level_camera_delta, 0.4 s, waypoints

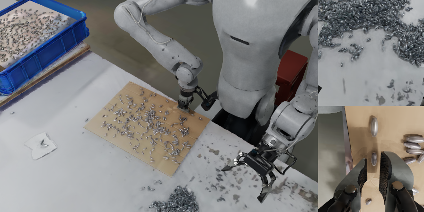R 133 1056 922, 1 100 1, -53 1 -85, 14. L 247 822 417, -58 60 -55, -68 1 73, 121. Camera 1069, 1 75 67, 100 -1 0

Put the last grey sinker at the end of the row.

R499490502500501500499
